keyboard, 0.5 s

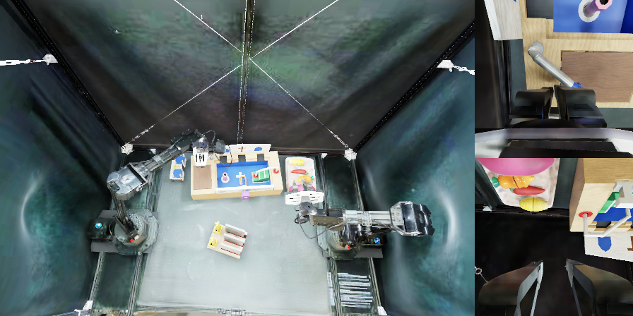R 288 1039 381, -3 60 80, -100 2 -5, 24. L -145 1124 517, -1 100 -1, 9 -1 -100, 0. Camera 1249, 2 90 43, 100 -3 0

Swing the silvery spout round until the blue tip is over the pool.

L> d40 r1 s18
